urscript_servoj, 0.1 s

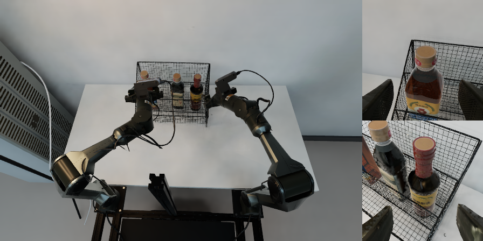R joints 18 78 -65 24 28 -31, 381 -126 277, 69 44 -58, 54 -84 0, 64. L joints -44 83 -66 76 51 -93, 388 145 313, 93 15 -34, 16 -99 -1, 64. Camera -139 -31 982, 48 3 -87, 2 -100 -2
servoj([0.3057, 1.3553, -1.1272, 0.4256, 0.4849, -0.5480]) # right
rq_move(91) # right
servoj([-0.7751, 1.4424, -1.1448, 1.3192, 0.8910, -1.6226]) # left
rq_move(90) # left

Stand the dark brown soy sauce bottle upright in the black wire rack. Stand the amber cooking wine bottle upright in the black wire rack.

servoj([0.3000, 1.3443, -1.1150, 0.4317, 0.4758, -0.5446]) # right
rq_move(90) # right
servoj([-0.7934, 1.3921, -1.1063, 1.3364, 0.8570, -1.6057]) # left
rq_move(88) # left
